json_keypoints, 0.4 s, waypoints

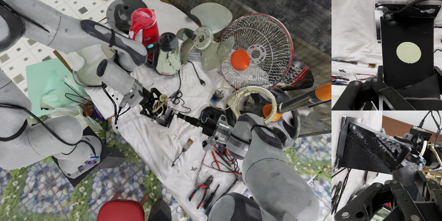R 440 45 128, -35 93 -9, -30 -2 95, 30. L 399 143 100, 26 -61 -75, 91 41 -1, 71. Camera 241 -52 875, 21 22 -95, 71 -70 0
{"right": {"points": [482.2, -66.7, 138.4, 447.8, 45.8, 104.1, 432.8, 44.7, 151.8]}, "left": {"points": [367.5, 215.6, 189.9, 440.2, 161.1, 99.2, 356.9, 124.1, 100.6]}}

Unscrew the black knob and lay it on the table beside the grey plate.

{"right": {"points": [471.4, -92.4, 152.1, 441.1, 6.5, 90.5, 435.4, 13.8, 108.2]}, "left": {"points": [356.4, 192.2, 212.1, 429.7, 152.0, 122.4, 393.2, 117.0, 122.5]}}
